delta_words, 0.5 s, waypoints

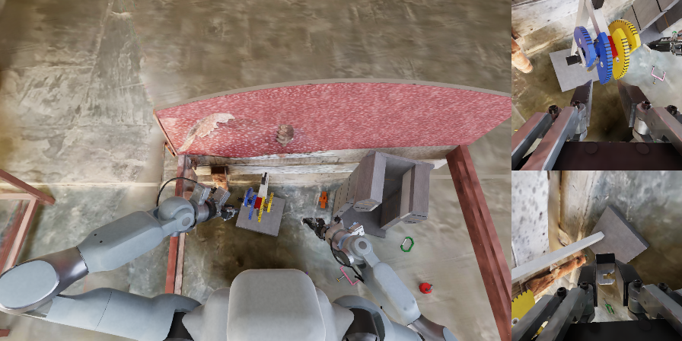R 220 1242 316, -41 75 51, 33 65 -69, 20. L -73 1052 315, 50 82 30, 79 -29 -54, 29. Camera 1549, 0 91 40, 100 0 0

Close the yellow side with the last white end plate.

R left 80 up 70 away 10 tipnear 6 cw 10 tipleft 17 close 20 L down 1 tipaway 0 open 1
